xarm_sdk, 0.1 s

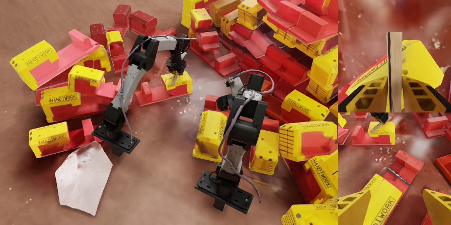R 343 -118 248, 46 60 -66, 79 -61 -1, 80. L 531 243 121, 26 6 -96, 22 -98 0, 18. Camera -548 -336 1110, 59 34 -73, 51 -86 0
right.set_servo_cartesian([342.8, -118.4, 248.2, -179.1, -48.8, 51.6])
right.set_gripper_position(719)
left.set_servo_cartesian([531.1, 242.6, 120.6, -179.8, -15.3, 12.6])
left.set_gripper_position(166)

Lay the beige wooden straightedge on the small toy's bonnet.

right.set_servo_cartesian([342.8, -118.2, 248.4, -179.1, -49.0, 51.7])
right.set_gripper_position(720)
left.set_servo_cartesian([525.4, 244.9, 109.3, -179.6, -14.2, 12.6])
left.set_gripper_position(454)
